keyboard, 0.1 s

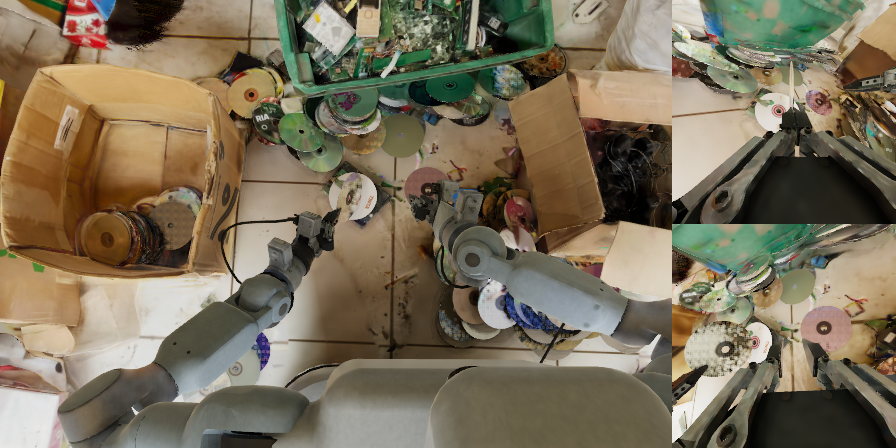R 178 1214 284, -26 81 53, 95 31 -1, 28. L -1 1212 252, 50 50 71, 87 -34 -36, 1. Camera 1347, -1 98 18, 100 1 0

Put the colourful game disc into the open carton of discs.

R> x1 L> i5 e5 j7 x1
